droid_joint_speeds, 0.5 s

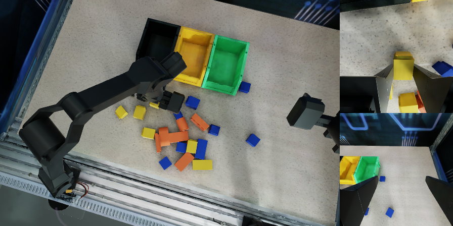R joints 0 70 74 -45 -1 0, 352 -302 289, 75 3 -66, 2 -100 -2, 86. L joints -33 118 86 -58 0 -27, 320 96 33, 0 0 -100, -12 -99 0, 28. Camera 150 0 750, 19 5 -98, 26 -97 0

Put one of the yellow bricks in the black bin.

[0.00, 0.00, 0.00, 0.00, 0.00, 0.00, 0.00, 0.22, 0.20, 0.99, -0.59, -0.06, -0.30, 0.75]
